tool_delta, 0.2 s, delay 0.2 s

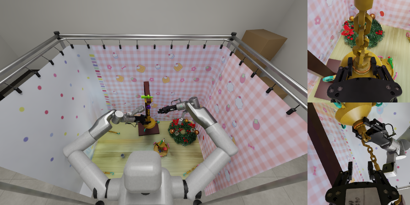R 57 715 591, -87 48 12, -32 -38 -87, 30. L -37 809 576, 82 50 30, 34 1 -94, 36. Camera 1173, 1 72 69, 100 -1 0

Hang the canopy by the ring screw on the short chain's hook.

R500500500500500500501 L497501503519500488488
